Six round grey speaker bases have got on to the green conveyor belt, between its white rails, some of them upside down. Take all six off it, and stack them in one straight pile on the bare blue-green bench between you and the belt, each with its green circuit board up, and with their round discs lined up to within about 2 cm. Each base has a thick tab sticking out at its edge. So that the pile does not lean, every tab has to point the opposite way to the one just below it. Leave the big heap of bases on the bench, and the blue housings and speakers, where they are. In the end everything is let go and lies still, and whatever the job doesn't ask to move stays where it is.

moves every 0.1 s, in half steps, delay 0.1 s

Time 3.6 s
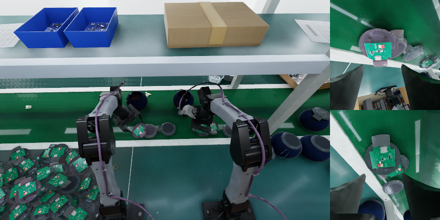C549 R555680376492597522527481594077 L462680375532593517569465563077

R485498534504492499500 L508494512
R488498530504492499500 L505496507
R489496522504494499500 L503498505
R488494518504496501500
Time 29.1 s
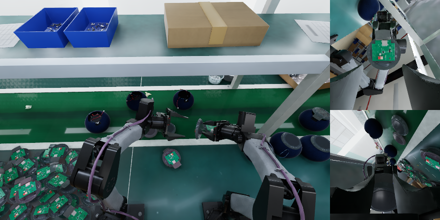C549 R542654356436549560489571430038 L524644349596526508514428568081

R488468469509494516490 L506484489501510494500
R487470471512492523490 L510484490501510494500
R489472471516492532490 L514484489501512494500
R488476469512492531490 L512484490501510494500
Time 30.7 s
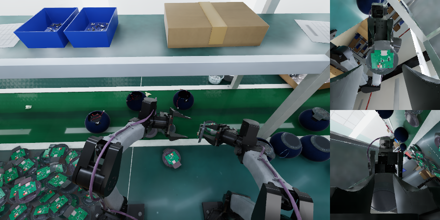C549 R540648351425527560476574437038 L526642347597523502516428567081

hold
hold
hold
hold
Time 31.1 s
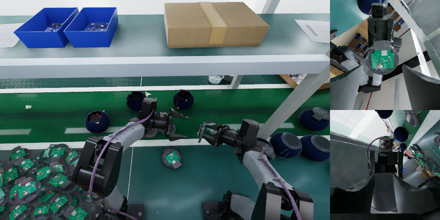C549 R540648351425528560476574437038 L526642347597523502516428567081

L505496497498502500500
L511494494498504498500
L525490485498510498500
L534490480498512498500
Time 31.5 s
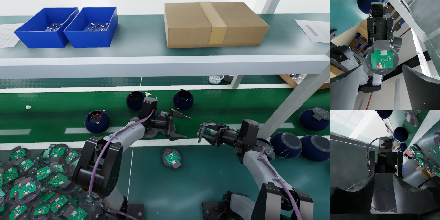C549 R540648351425528560476573436038 L527641347597523501517427567081

L534490482496512497500
L529496485496510499500
L525500489496508499500
L522502490496508499500
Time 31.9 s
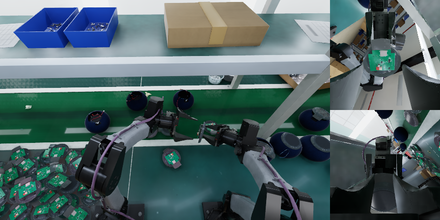C549 R540649351425528560476573436038 L532640344597522495520426564081

L518502491494506499500
L513502494494506499500
L515500495496506499500
L518498493496506499500
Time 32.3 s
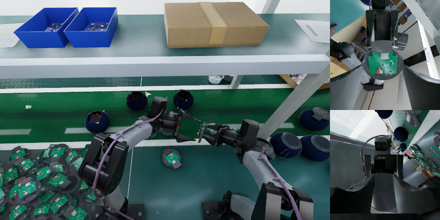C549 R540649351425528560476573436038 L535640343597522491522426564081

L516500491496506499500
L509502494
L505504497
L502502498
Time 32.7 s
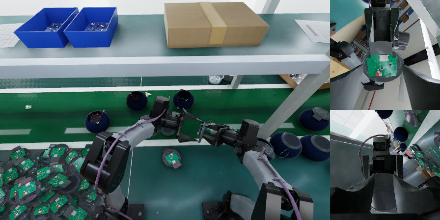C549 R540649351425528560476573436038 L537640342597522489524426563081

hold
hold
hold
hold
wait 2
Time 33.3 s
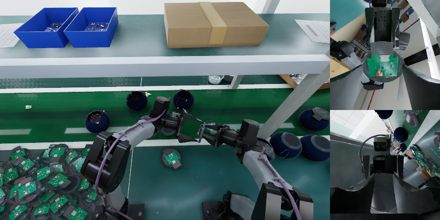C549 R540649351425528560476573436038 L537640342597522488524427564081

hold
hold
L502500500500500500462
L502500500500500500462
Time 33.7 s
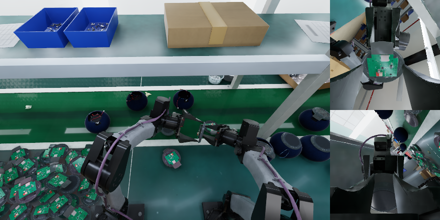C549 R540649351425528560476574437038 L537640342597522488524428565072

L500500502500500500479
L500500502502498500486
L500500502502498500486
L500500500500498500486
R498500500502500500531
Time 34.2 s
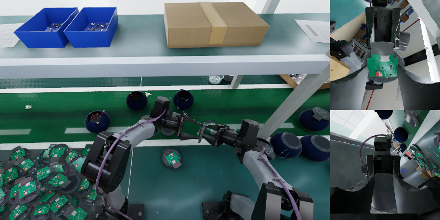C549 R540649351425528560476573436038 L537640342597522488524428565058

R498498500502500500531
R498500500500500502522
hold
hold
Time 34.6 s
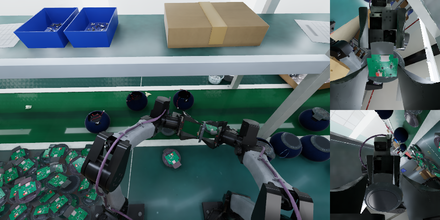C549 R540648351425528560476574437068 L537640342597521488524428565058

hold
hold
R502506500501498496509 L487502502500498500490
R504510503502494492509 L476502508500494502490
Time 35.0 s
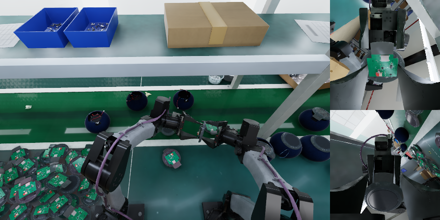C549 R541648351425527561476574437070 L538640342597522489524428565058

R510518512504488480505 L461504513501490504490
R516520523510484471500 L450502515501486506490
R522520533520478459500 L451504511509486514490
R526524536526474452500 L461506500516490523490
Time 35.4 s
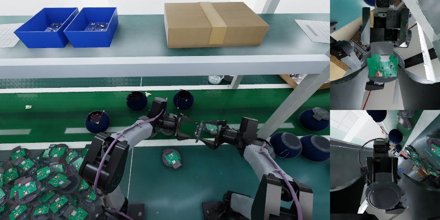C549 R541652352424535555484571432077 L534642343596525492524432569058

R529528538531470447500 L471512494524496533490
R533532539531470445500 L476506499535498538490
R533536539531470445500 L477500504543500539490
R533540539529470445500 L477502502544502543490
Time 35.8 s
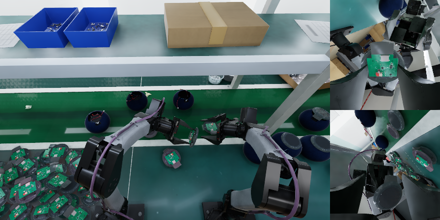C549 R545656357426548547509577436077 L529648339589545493536440572058

R533542537525468446500 L477506502542502547490
R533542537521468447500 L480510498539504549490
R531542537521468447500 L478512498535502548490
R530544536519468447500 L476514499533502549490
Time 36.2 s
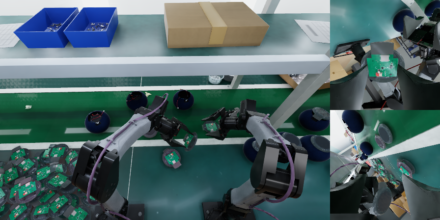C549 R550661362434561543536576446077 L526652337575567498552444564058

R530544534517468446500 L474512499531500551490
R530544536515468446500 L473512501531500551490
R532546535514470448500 L473510503531498551490
R532546535512470447500 L471510504531498551490
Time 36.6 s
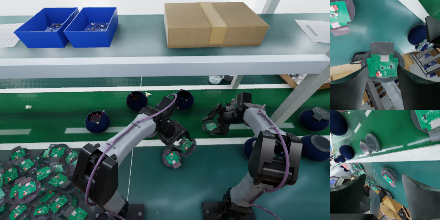C549 R554666368445573540561568460077 L523657333554584503567455559058

R534546533510470447500 L469510504529498551490
R534544533510470447500 L468510506526496552490
R534544533510470447500 L468510506526494552490
R534544533508470447500 L470514508526494554490
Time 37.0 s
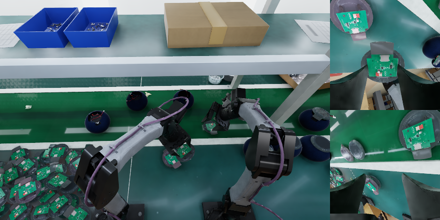C549 R558672372459583538581553473077 L520660329531595511579468553058

R536544536508470447500 L468522508524492556490
R537542540510470447500 L469526510522490555490
R537538540510472449500 L471522513522490551490
R534534535509474453500 L474514517522492543490
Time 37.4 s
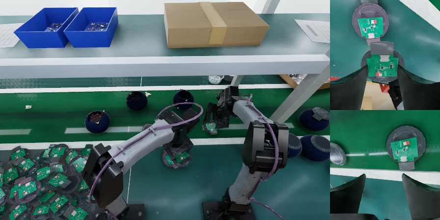C549 R562677377474589537594532488077 L517665326504598518585487551058

R529528530508478461500 L478508518520492534490
R525524527505482466500 L482502519516492523490
R520522522503484472500 L488498518513494517490
R518522524503486474500 L491496516509496514490
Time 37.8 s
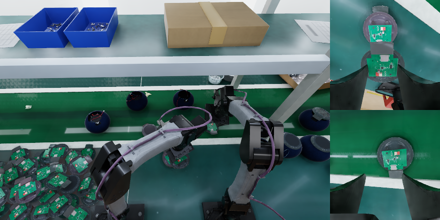C549 R565681380486591540599516499077 L514667326488596524585497552058

R514520521503486476500 L491496513508498512490
R511518516500490480500 L493498513506498511490
R509518514500490482500 L494496511506498509490
R509518516502490482500 L494496511505498507490
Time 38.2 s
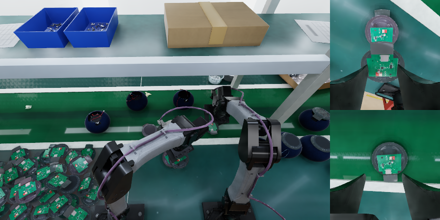C549 R567682382492591541600507504077 L514667326485595526585499553058

R507516514501492486500 L496494511505500505490
R505516507498494489500 L494494509505500505490
R504518503495496493500 L496496509503500505490
R501518504495496495500 L497498505
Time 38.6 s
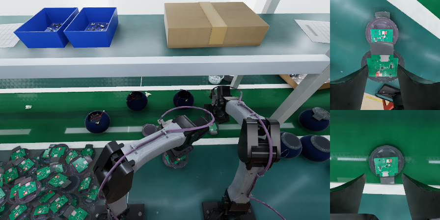C549 R568682384496590543600502506077 L513667327483595527585500553058

R499518504495496495500
R499516504495496495500
R499508504
R499500506
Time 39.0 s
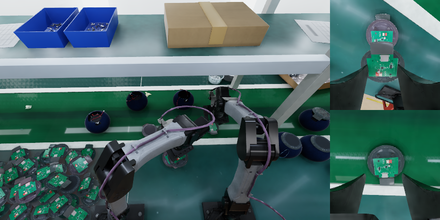C549 R568685383496591541600501507077 L513667328482594528585500553058

R501496504
hold
hold
hold
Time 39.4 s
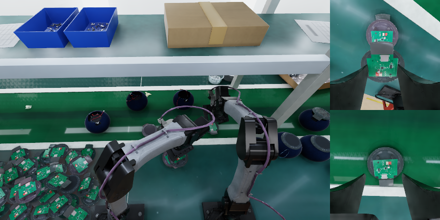C549 R568684384497591541600499508077 L513667328482594528585500553058

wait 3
R500502502 L495508507
R502506502498498502500 L491516515502500498490
R503518505494494501500 L480538529503500495490
R505528505490492500500 L464558540503500495490
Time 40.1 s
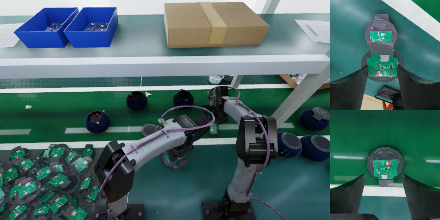C549 R568685384497592540600499509077 L514668329484594530585498553058

R505524503494494501500 L456546526
R506526501494498501500 L462538517
R504528501493500503500 L472540517
R504530501493500503500 L474544509495504503490
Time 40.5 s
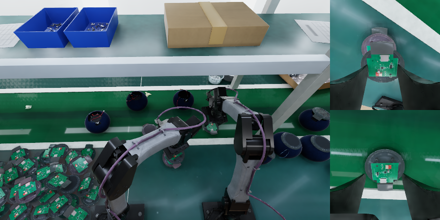C549 R568690385497593535599499511077 L510676335485594531584496554058

R504528499493500503500 L476542499490504508490
R504514499 L487538493490504508490
R502504502 L487538493491502506490
L489528496493500503490
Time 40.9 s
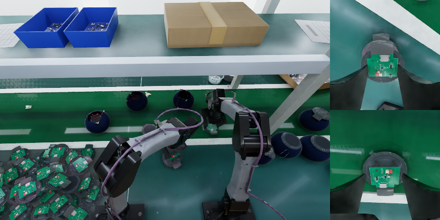C549 R568693385497595532599499512077 L509680336482594529585500553058

L489520496
L487518493493500503490
L489518496
L489516496
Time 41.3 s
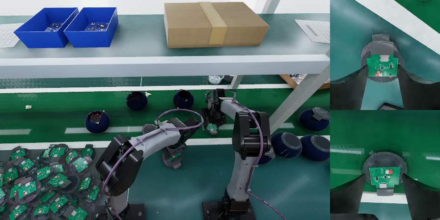C549 R568693385497595532599499512077 L509681336482594528585501553058

L489514494
L495508495
L498504498
R502500500500500502466 L498502498500500500524
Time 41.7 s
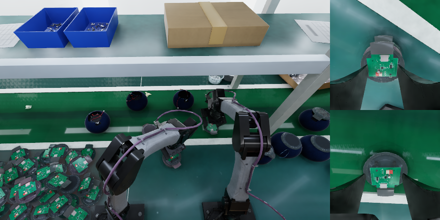C549 R568694385496595532599500512077 L507683336481594527585502553058

R502500500500500502466 L498502498500500500524
R502500498500500500481 L498500498500500500517
R500502498500500500486 L502500498
R500502498500500500486
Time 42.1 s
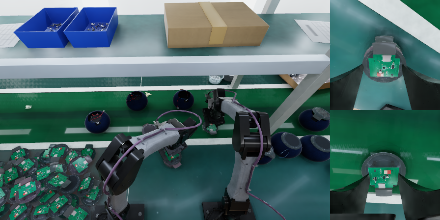C549 R568694385495595532599501512058 L507683336481594526585503553079

R500502498500500500486
L502480500505500493500
L502458500511500488500
R500480498504500499490 L499430506518500481500
R500460498510500500490 L499406514525500476500
R495432493516500499490 L488426532522496482507
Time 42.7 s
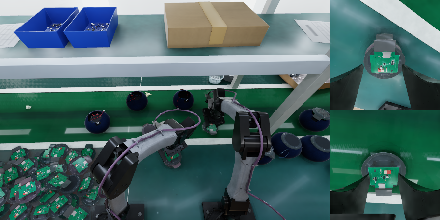C549 R568694385495595532599501512058 L507679335486594530585496553079

R490404488523498498490 L473460546514496491507
R487394491527498499490 L469486545508496500500
R476406479523494498490 L464498550505496503500
R461430460515492499490 L458508557503496505500
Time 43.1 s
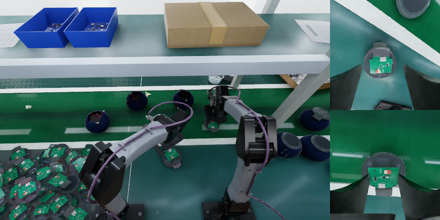C549 R568683384496591541599499512058 L504673342491592537582486555086

R447444447508490500490 L450516568503496507500
R439452439506488499490 L450520570502496509500
R438458433504488499490 L453516570502498509500
R437464428502488498490 L455512573502496509500
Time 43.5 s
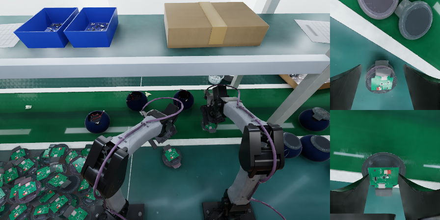C549 R560676378492590544598499519058 L495677352486592537580488559086

R456472446500494498490 L472498558505498505500
R458474445500496498490 L473492564507498504500
R455474438500494498490 L469492573509498504500
R445470426500492498490 L461498586509496506500
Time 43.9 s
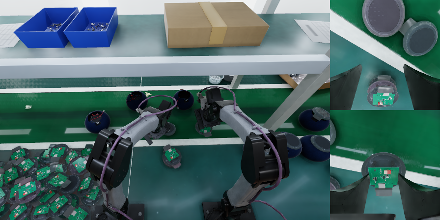C549 R551674369488590542596500527058 L489681360483592535578491562086

R461472448 L469496563507498505500
R463474448502498498490 L469496565507498505500
R459478439501496496490 L465494575509496506500
R447476426501492496490 L456498587511494506500
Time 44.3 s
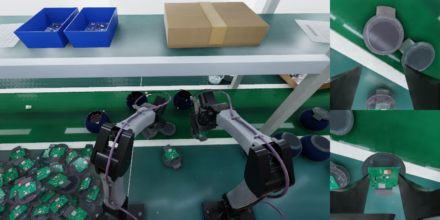C549 R543671361485590540595501533058 L483684369480592535577492564086

R463476448 L467496565509496508500
R467476449503498496490 L468494559507496507500
R465480440501498496490 L469492565509496508500
R453478430501494496490 L461494574509494508500
